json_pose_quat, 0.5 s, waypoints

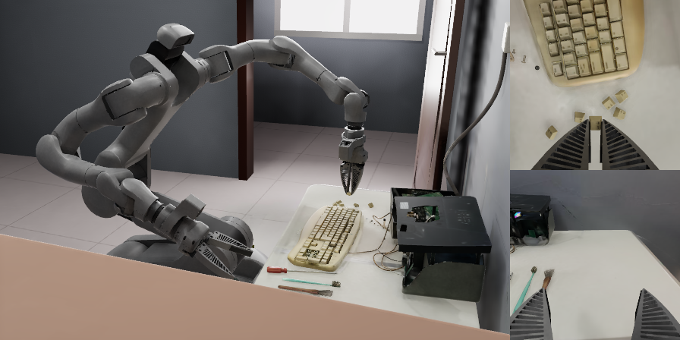R 345 -358 132, 90 0 -43, 0 -100 0, 119. L 488 401 63, 0 -1 -100, -98 19 0, 13. Base. Camera 792 -1495 831, -32 88 -34, 94 34 0
{"right": {"position": [0.345, -0.358, 0.132], "rotation": [0.000, 0.845, 0.000, 0.535], "gripper": 0.119}, "left": {"position": [0.488, 0.401, 0.063], "rotation": [0.004, 0.636, -0.771, 0.002], "gripper": 0.013}, "base": [0.000, 0.000, 0.000]}

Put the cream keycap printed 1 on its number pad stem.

{"right": {"rotation": [0.001, 0.845, 0.001, 0.535]}, "left": {"position": [0.479, 0.242, 0.089], "rotation": [-0.001, 0.405, -0.914, 0.004], "gripper": 0.007}}
